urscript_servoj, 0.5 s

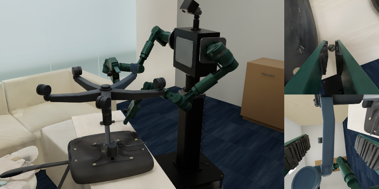R joints -52 98 101 -66 68 81 18, 512 72 432, 2 99 -13, -8 -13 -99, 76. L joints 42 100 -20 -60 -17 74 -63, 458 15 98, 45 -17 -88, -32 -95 2, 12. Camera 939 1681 928, -32 -88 -34, -94 34 0
servoj([-0.9005, 1.7188, 1.7590, -1.1443, 1.1814, 1.4184, 0.3159]) # right
rq_move(13) # right
servoj([0.7306, 1.7440, -0.3573, -1.0511, -0.2912, 1.2859, -1.0991]) # left
rq_move(216) # left

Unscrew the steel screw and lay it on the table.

servoj([-1.1028, 1.4941, 1.6541, -1.6211, 1.0046, 1.4944, 0.4544]) # right
rq_move(14) # right
servoj([0.6838, 1.7312, -0.2198, -0.9001, -0.4389, 0.9122, -0.8000]) # left
rq_move(255) # left
